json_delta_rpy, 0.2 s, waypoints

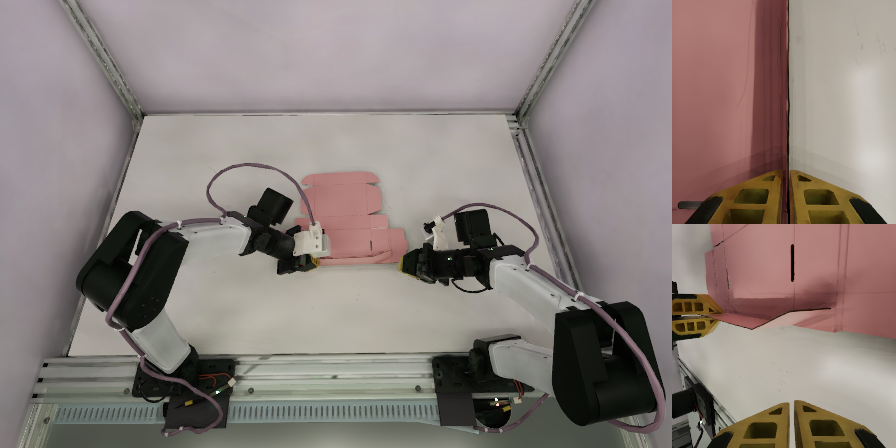R 215 -154 68, 20 74 -64, -1 -65 -76, 0. L 250 41 29, -1 -66 -75, -100 0 2, 1. Camera -112 -3 852, 49 -1 -87, -1 -100 0

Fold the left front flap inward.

{"right": {"position": {"x": 0.1, "y": 0.1, "z": 0.1}, "rotation": {"roll": 0.0, "pitch": -0.1, "yaw": 0.0}}, "left": {"position": {"x": -0.2, "y": 0.0, "z": -0.3}, "rotation": {"roll": 0.0, "pitch": 0.1, "yaw": 0.0}, "grip": 0.00}}
